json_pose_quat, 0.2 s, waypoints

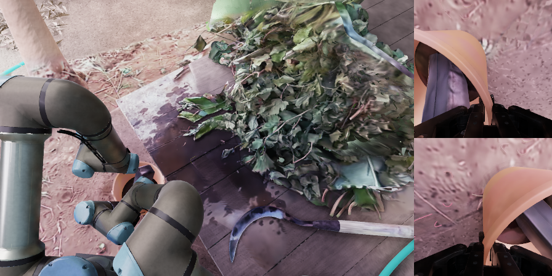R 285 274 -272, 27 -38 -88, 94 29 16, 8. L 470 330 -263, -6 -44 -90, 94 29 -20, 7. Camera 12 14 949, 47 1 -88, 8 -100 3
{"right": {"position": [0.285, 0.274, -0.272], "rotation": [0.233, 0.590, 0.770, -0.071], "gripper": 0.008}, "left": {"position": [0.470, 0.330, -0.263], "rotation": [0.106, 0.563, 0.795, -0.202], "gripper": 0.007}}

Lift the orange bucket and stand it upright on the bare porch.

{"right": {"position": [0.285, 0.289, -0.257], "rotation": [0.233, 0.592, 0.769, -0.064], "gripper": 0.000}, "left": {"position": [0.466, 0.341, -0.252], "rotation": [0.105, 0.562, 0.795, -0.203], "gripper": 0.000}}
